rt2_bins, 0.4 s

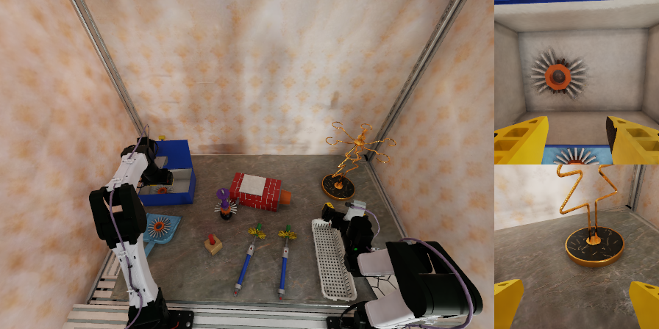R 368 -316 109, 96 -12 -25, -16 -98 -13, 93. L 469 418 114, 27 5 -96, 7 -100 -3, 51. Camera -86 24 823, 69 3 -72, 4 -100 -1

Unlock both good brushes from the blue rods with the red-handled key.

0 128 128 128 128 128 128 0 104 100 134 148 135 73 118
